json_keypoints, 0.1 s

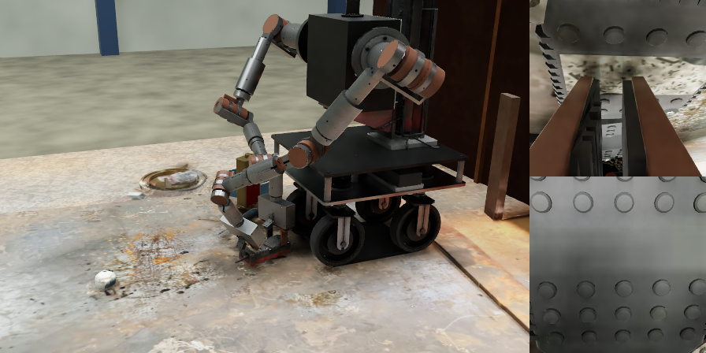R 190 -37 58, -1 1 -100, 35 -94 -2, 66. L 284 3 66, -51 -31 -80, 43 -90 7, 7. Camera 867 1671 958, -33 -88 -34, -94 35 0
{"right": {"points": [191.6, -39.0, 177.5, 175.0, 2.8, 58.3, 205.2, -77.5, 56.8]}, "left": {"points": [345.4, 40.8, 161.4, 289.6, -8.6, 66.5, 277.9, 15.6, 64.6]}}

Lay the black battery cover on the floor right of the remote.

{"right": {"points": [191.5, -38.8, 178.0, 176.1, 0.2, 58.7, 204.3, -74.4, 57.3]}, "left": {"points": [345.5, 40.9, 161.4, 289.4, -8.2, 66.4, 278.1, 15.1, 64.6]}}
